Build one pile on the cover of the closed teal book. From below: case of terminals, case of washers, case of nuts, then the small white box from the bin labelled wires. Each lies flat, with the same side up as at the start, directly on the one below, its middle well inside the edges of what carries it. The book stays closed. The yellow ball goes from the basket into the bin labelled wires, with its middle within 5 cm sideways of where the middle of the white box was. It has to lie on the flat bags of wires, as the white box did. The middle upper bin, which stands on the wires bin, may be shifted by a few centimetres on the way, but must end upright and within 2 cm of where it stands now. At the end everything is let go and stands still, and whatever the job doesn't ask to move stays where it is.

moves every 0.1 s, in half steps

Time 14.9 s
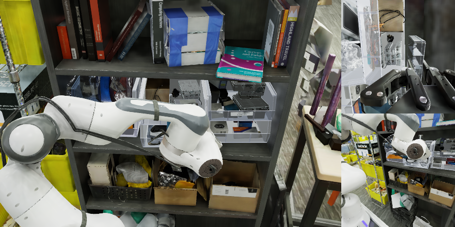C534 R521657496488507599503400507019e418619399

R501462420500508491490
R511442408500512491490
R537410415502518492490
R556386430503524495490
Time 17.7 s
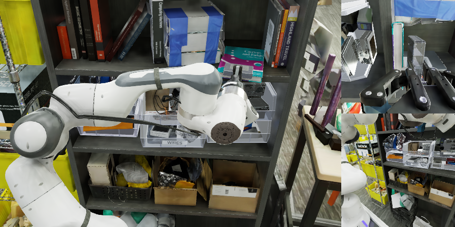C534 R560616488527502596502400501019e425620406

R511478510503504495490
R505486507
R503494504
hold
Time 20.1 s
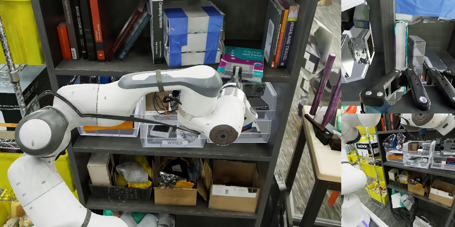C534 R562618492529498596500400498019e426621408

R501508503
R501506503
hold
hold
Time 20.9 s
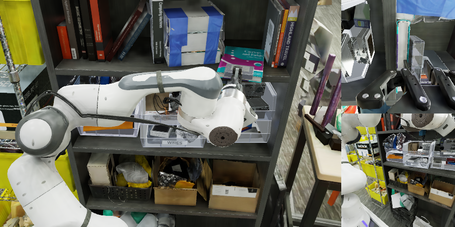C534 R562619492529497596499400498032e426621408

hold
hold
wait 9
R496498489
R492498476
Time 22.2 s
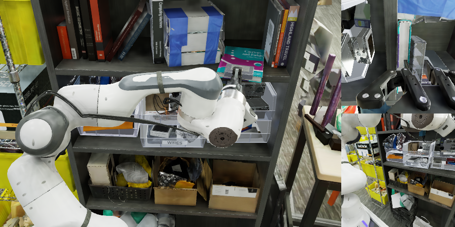C534 R562619492529497596499400497032e426621408

R488498465
R484496459
R484498468
R483500481
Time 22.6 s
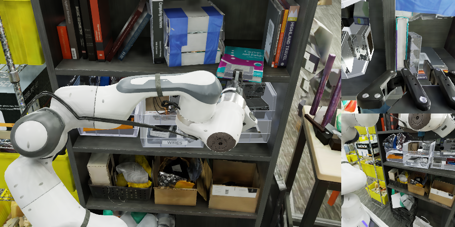C534 R562619488531496595499400496032e425620406

R485496490483494503468
R485492495470492508468
R489488508473494509471
R497484521481496506481
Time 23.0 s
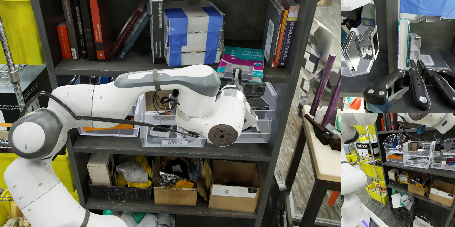C534 R560618487529504596500400504005e424620406

R502490532488498506491
R511500537490498506500
R518504536490500506500
R519502534493502505500
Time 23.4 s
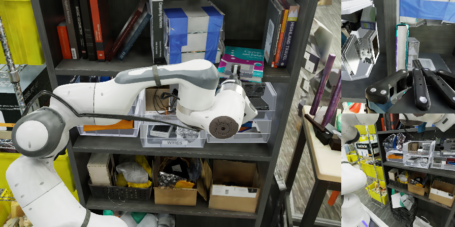C534 R560618492528506596500400506000e426620407

R519498529493502505500
R516494521496502505500
R515492519496500505500
R515494519497500505500
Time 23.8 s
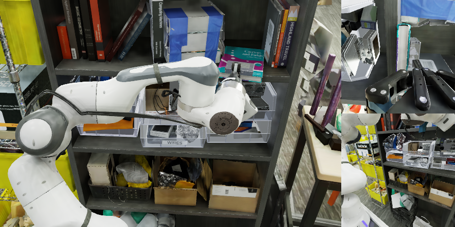C534 R561618495528507596500400507000e427621408

R517494519497500505500
R518494522497502505500
R516492517497502505500
R514492513
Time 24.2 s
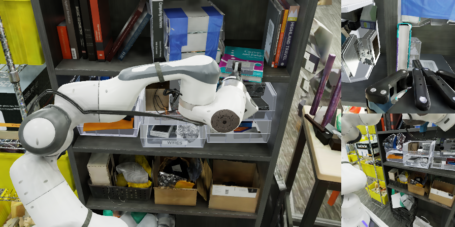C534 R562619497528508596500400508000e428620409

R512492508
R511492505
R511494505
R511494505
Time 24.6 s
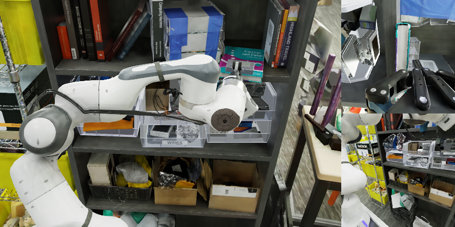C534 R562618497528508596501400508000e428620409

R511496505
R507498503
hold
hold
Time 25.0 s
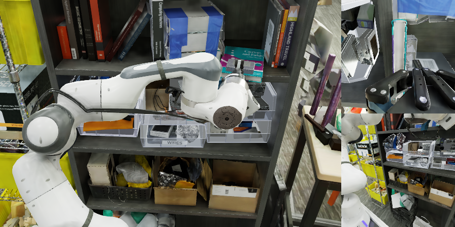C534 R564617498528508596503400507000e430621410

R498504499
R496504498
R498504499
hold
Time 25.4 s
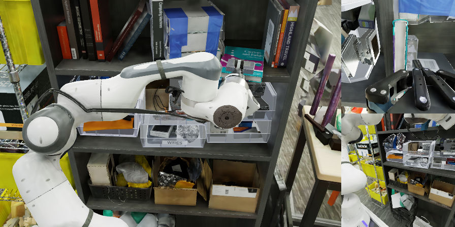C534 R563617498528509596503400508000e429621410

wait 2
R490502471
R482502440
R481500442
R455506436
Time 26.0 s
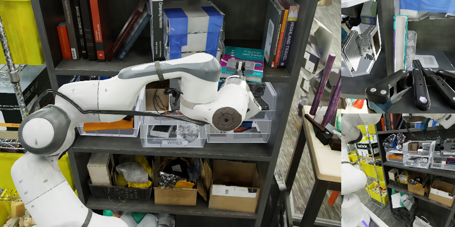C534 R564617492530510595502400509000e427621409

R434516439
R432520447
R422536464500490500536
R416554481497486501536
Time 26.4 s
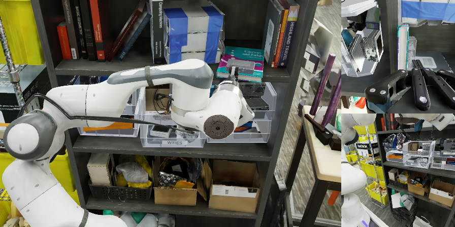C534 R556619487529510595503401510007e421622407

R410568489496482500533
R429554490498486499524
R431556491496482498514
R429562495497478496505
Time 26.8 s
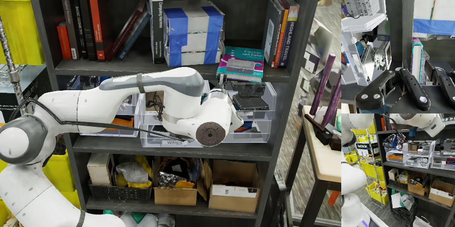C534 R547627487522514596504401513036e415624405

R425572499495474496500
R439556497499480497500
R436560498499478497500
R430564502497476496500
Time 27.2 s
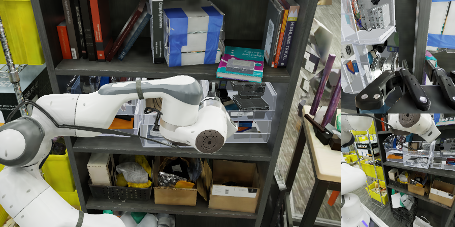C534 R540636488514517598503401517036e413625404

R422574505495474497500
R438560503497480496500
R436562504499478497500
R430566506497476496500
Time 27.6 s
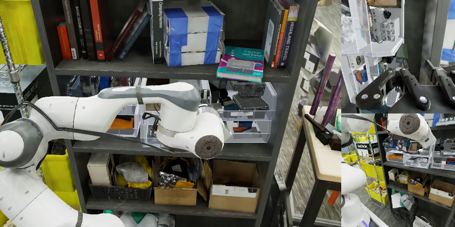C534 R532644490505521598502402521036e411625403

R422576509497474496500
R437560505499478497500
R441556520499478497500
R443556535499478497500
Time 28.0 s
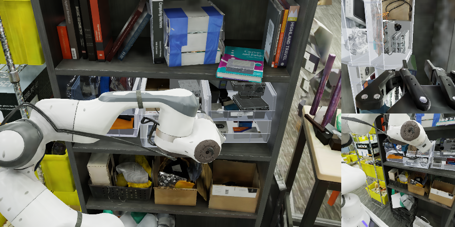C534 R526652491498524597500403524036e411625402

R439562548499476497500
R453550569503478499500
R471528584505482498500
R490508598510488498500
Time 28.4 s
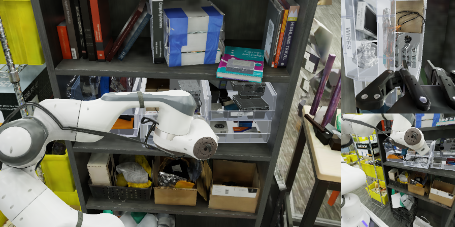C534 R518663501490529595498404529036e412626404

R504496575510492498500
R508490580512494499500
R508486584512496499500
R507486590512498499500
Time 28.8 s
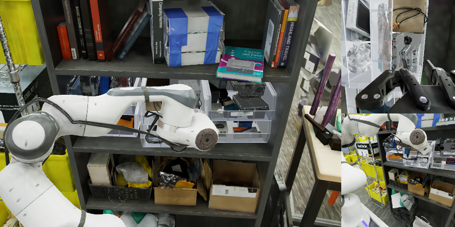C534 R519664512488529595498404529036e416626408

R501484598512498499500
R495482602512498499500
R492480585511498501500
R491480582511498501500
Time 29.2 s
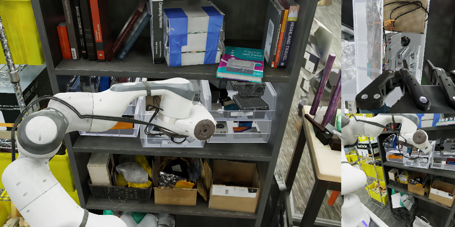C534 R518665525488529595496404528036e420627412

R492480576510498503500
R493480574510500503500
R495480560508500502500
R495480551508500502540
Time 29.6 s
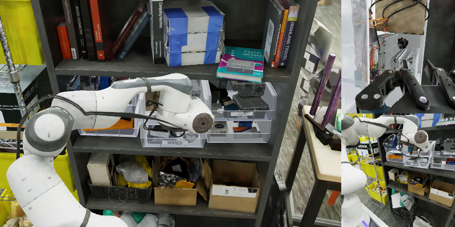C534 R517665534487528595496404528037e422628415

R496480545508500502540
R496482540508500502539
R495484533509500500530
R496486531509500500520
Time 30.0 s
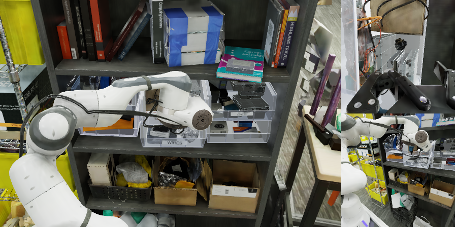C534 R517665537487528595497404528067e424629416

R497486530509500500511
R497486530507500499500
R496486531507500499500
R496486531507500499500
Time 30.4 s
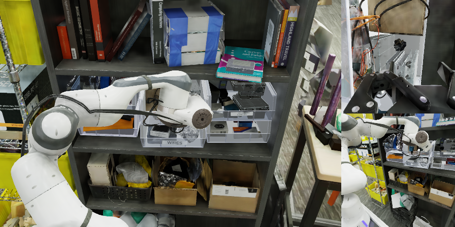C534 R516665540487527595497404527078e424629417

R497486525507502499500
R498486519507502499500
R497486514506502501500
R497484512506500501500
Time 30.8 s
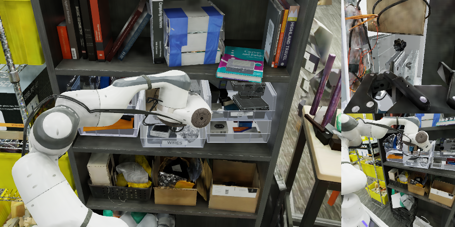C534 R516666542487528595497404527078e425630418

R497484512507500499500
R497484512507500499500
R497488510507500499500
R498492508
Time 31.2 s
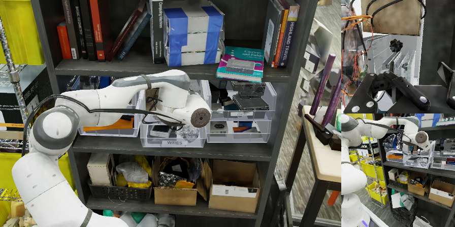C534 R516664543487525596498403525078e424630418

R500496504
hold
hold
hold
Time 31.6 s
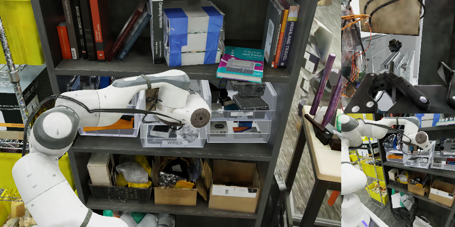C534 R516664543487524596497403524078e424630418

hold
hold
hold
R498500508
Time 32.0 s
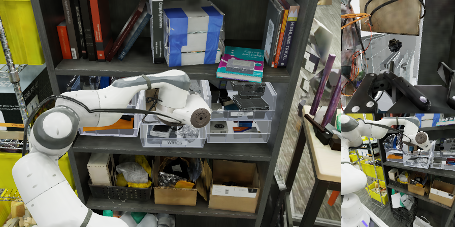C534 R516664543487524596497403524078e424631419

R496500518
R495500524
R496500527
R499500520
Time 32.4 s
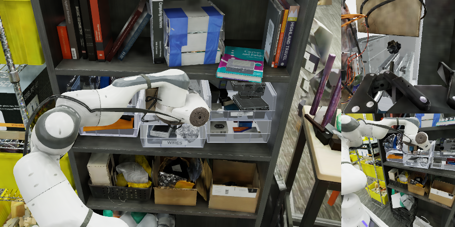C534 R515664546487524596496403523078e425631419

R500500518
R501500516
R499500515
R498500517
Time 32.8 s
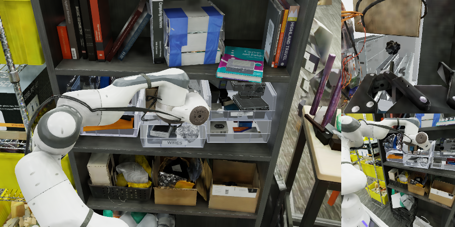C534 R515664548487523596496403523078e426632420

R499500520
R498500517
R501500512
R501500507
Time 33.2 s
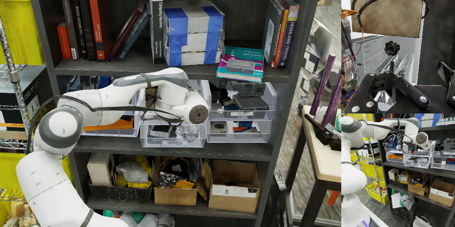C534 R515664550487523596495403523078e426632421

R503500504
hold
hold
hold
hold
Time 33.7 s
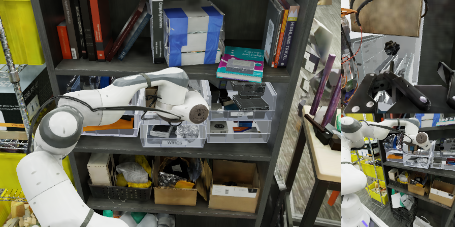C534 R515664550487524596496403523078e426633421

hold
hold
hold
hold
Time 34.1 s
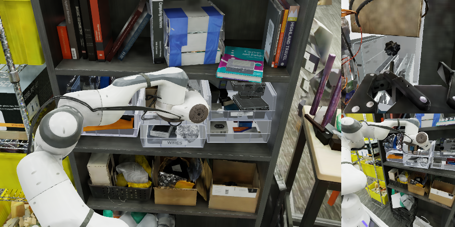C534 R515664551487524596497403524078e426633422

hold
R498498499498500499460
R498498499498500499460
R498498499498500499460
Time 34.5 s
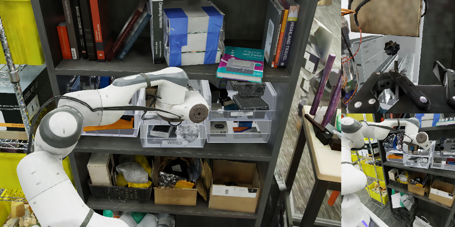C534 R515664551487524596497403524060e426633422

R498500499498500499460
R498500499498500499460
R498500499500500500460
R498500499500500500465
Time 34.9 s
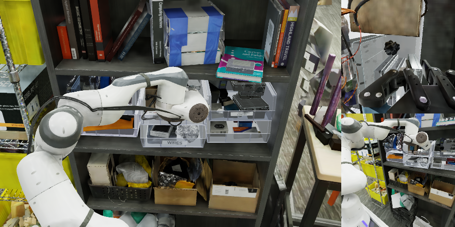C534 R515664551487524596497403524023e426633422

R499500497500500500475
R499500497500500500478
R499500497500500500478
R499500497500500500478
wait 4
R497498507
R497498516504500502490
R497498525
R500500533502500501490
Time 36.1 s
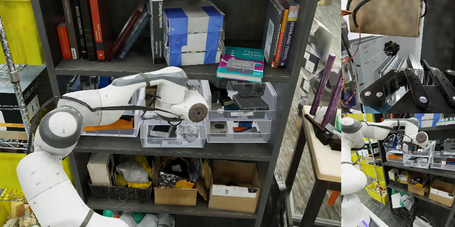C534 R515664552488524596497403524022e426634422

R501506530500500500490
R505512522498500499490
R508518515496500500490
R510522512
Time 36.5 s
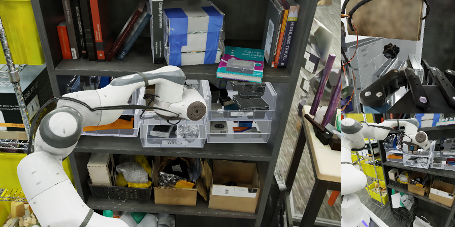C534 R514664553488525596496403525022e426634422

R508522511
R509522509
R506522501
R506522492
R503522484
R501522474
R500522467
R496522462
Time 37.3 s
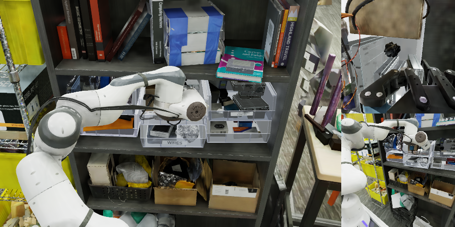C534 R514665552489526596496403525022e425634422

R492520461
R489520459
R488518456
R486518455
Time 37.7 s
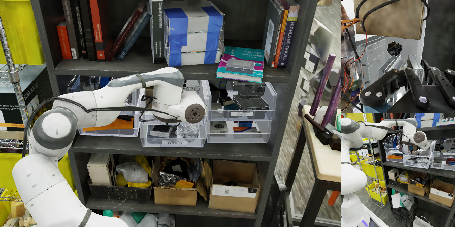C534 R514665548490526596497404526022e422634420

R486520464497494501490
R486520473499494502490
R488512479504492502490
R490506484510492503490
